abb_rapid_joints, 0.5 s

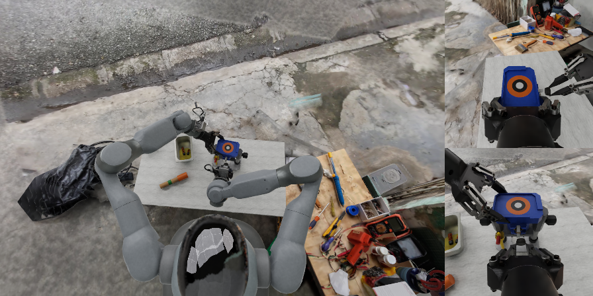R joints 37 74 -84 118 140 27 83, 451 -7 397, 64 -7 -76, -11 -99 0, 22. L joints -44 -58 99 -73 -69 0 53, 543 14 427, -6 -67 -74, -99 12 -2, 81. Camera 61 -6 1553, 39 2 -92, 8 -100 1
T_ROB_R: MoveAbsJ [37.2,73.6,-84.5,118.3,140.0,27.5,82.8], vmax, fine, tool0;
T_ROB_R: g_MoveTo 22.2;
T_ROB_L: MoveAbsJ [-44.2,-58.0,98.7,-73.1,-69.2,-0.1,53.3], vmax, fine, tool0;
T_ROB_L: g_MoveTo 81.1;

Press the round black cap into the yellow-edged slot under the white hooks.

T_ROB_R: MoveAbsJ [40.7,76.6,-87.5,116.9,143.4,29.5,80.3], vmax, fine, tool0;
T_ROB_R: g_MoveTo 0.0;
T_ROB_L: g_MoveTo 39.8;
